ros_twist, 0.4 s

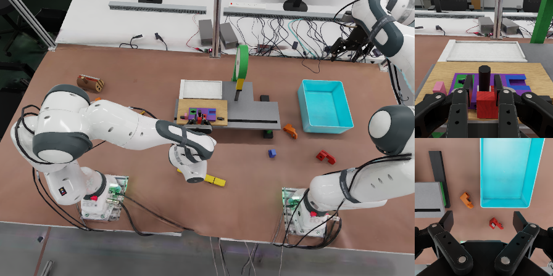R 549 -569 427, -8 -1 -100, 3 -100 0, 87. L 349 47 214, 96 4 -26, 4 -100 1, 29. Camera -163 -22 1113, 41 2 -91, 7 -100 1

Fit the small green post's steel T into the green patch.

right_twist: {linear: {x: 0.000, y: 0.000, z: 0.000}, angular: {x: 0.00, y: 0.00, z: 0.00}}
right_gripper: {position: 0.088}
left_twist: {linear: {x: -0.069, y: 0.025, z: 0.039}, angular: {x: -0.13, y: 0.05, z: -0.01}}
left_gripper: {position: 0.042}
